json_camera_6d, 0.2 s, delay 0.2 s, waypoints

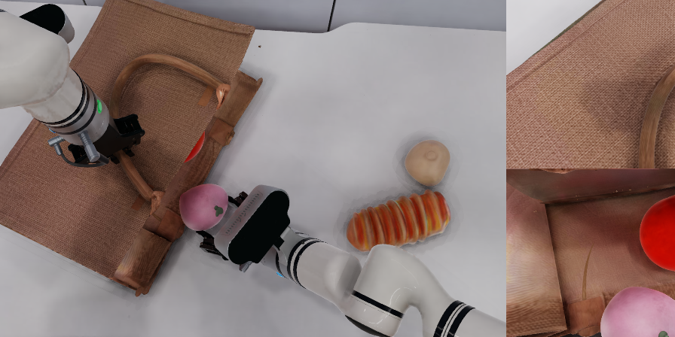R -48 72 929, -56 -18 81, 60 -76 24, 55. L -169 -21 825, 8 22 97, 89 -45 3, 13. Camera 937, 0 -31 -95
{"right": {"position": [-0.048, 0.072, 0.929], "rotation": [-0.573, -0.621, -0.535, 0.600, -0.763, 0.242], "gripper": 0.055}, "left": {"position": [-0.169, -0.021, 0.825], "rotation": [-0.439, -0.866, 0.238, 0.894, -0.446, 0.026], "gripper": 0.013}}

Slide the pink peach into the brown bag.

{"right": {"position": [-0.089, 0.057, 0.932], "rotation": [-0.556, -0.632, -0.540, 0.619, -0.748, 0.238], "gripper": 0.055}, "left": {"position": [-0.168, -0.022, 0.825], "rotation": [-0.428, -0.873, 0.235, 0.900, -0.435, 0.025], "gripper": 0.000}}
